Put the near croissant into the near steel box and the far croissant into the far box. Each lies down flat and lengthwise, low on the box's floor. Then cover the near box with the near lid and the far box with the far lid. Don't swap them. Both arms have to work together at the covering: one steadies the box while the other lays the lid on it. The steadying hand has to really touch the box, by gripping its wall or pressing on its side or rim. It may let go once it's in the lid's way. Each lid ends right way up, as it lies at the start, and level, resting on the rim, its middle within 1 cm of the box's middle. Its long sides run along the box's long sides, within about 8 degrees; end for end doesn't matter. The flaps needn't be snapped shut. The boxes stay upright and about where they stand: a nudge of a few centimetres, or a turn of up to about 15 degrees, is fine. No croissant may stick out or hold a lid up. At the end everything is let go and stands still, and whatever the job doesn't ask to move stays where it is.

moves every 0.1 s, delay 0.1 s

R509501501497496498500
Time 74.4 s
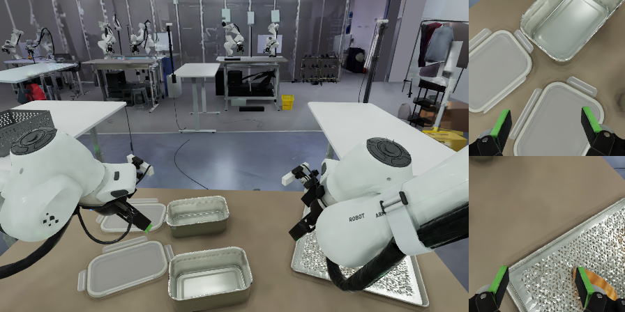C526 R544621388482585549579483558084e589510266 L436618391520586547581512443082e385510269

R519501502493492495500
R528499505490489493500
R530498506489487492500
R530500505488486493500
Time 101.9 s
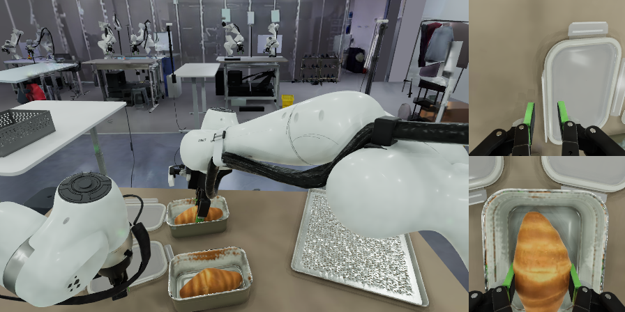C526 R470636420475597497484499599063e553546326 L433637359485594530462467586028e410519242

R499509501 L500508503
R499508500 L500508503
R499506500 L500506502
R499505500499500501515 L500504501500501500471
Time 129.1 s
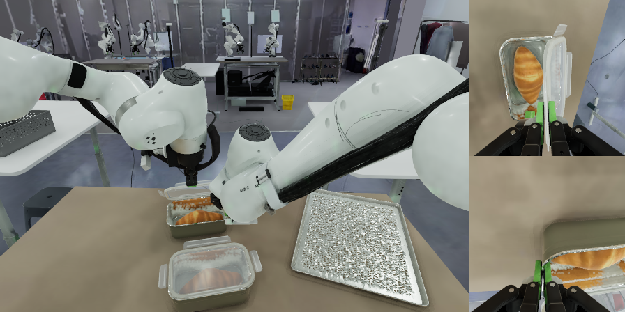C526 R493632419481591537402486484010e565525309 L469603413492591540484460590004e396516301

R500490500501500501511 L501505494
R503481494 L501505495498500500496
R505475490 L501505495
R517473491 L501506495e504500498
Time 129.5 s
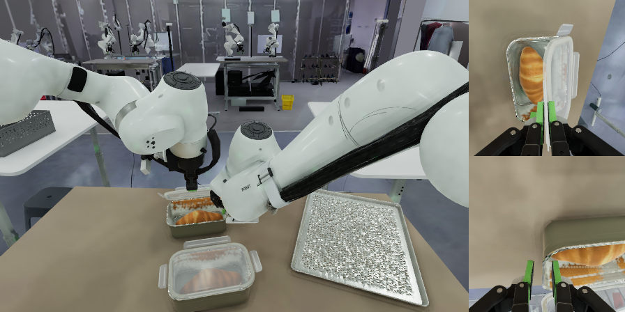C526 R494629418481590538402486484026e566524307 L469605411492592538484461591004e396515300

R528478495 L502506495e505499496
R529486499 L502505495
R526486498 L501506495499500500496
R525483496 L501509494498500499496
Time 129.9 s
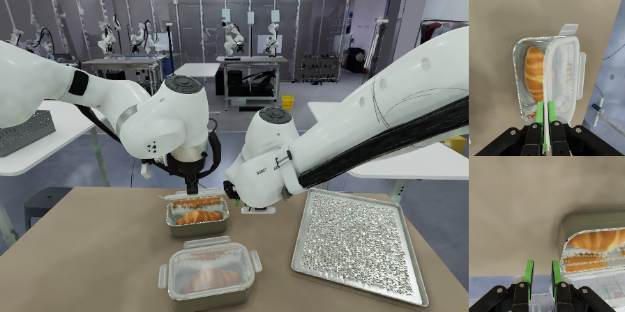C526 R504621417481591538402486484026e572519300 L470607409492592538484462591004e397515299

R527483497 L502509494
R525485498 L503514493497500499496
R521489498 L503518490495500499496
R514493499 L503523489494500499496
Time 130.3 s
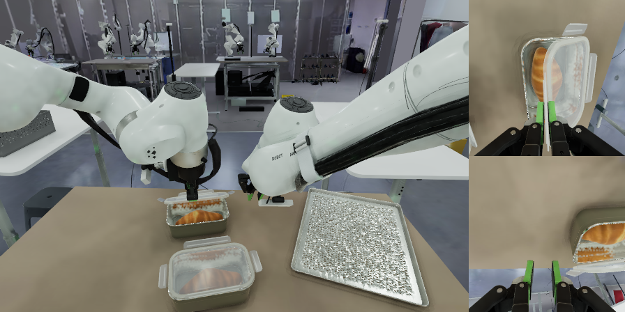C526 R514615416481591538402486484026e576516295 L470612406493594534483465592004e397515300

R506496499 L503521492496500499496
R497499499 L502514496
L502512497498500499496
R500498501 L501511498
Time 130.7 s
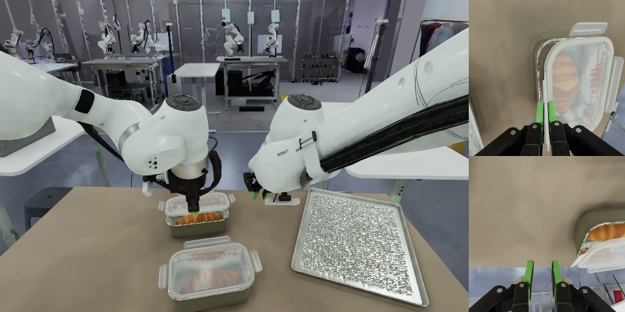C526 R516614415480591538402486484026e577515294 L470619403494595529483470594004e397516303

R499498501 L502512498e506502503
L502509499499500500496e506501501
L502506498
Re505500503 L500505499498500500496
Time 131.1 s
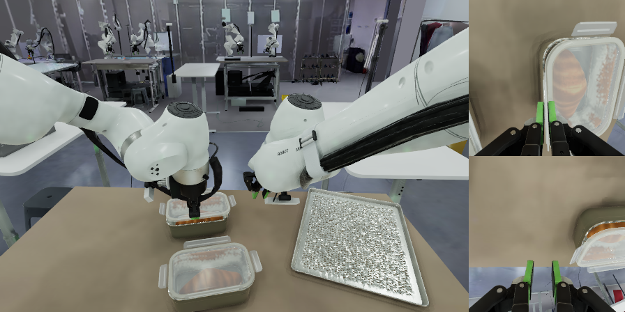C526 R516614416480590538402485484026e578515294 L471623402494596528483472594004e398517304

Re505500503 L499507500
L501507499
L502504500
R498500499 L501503500500500500514
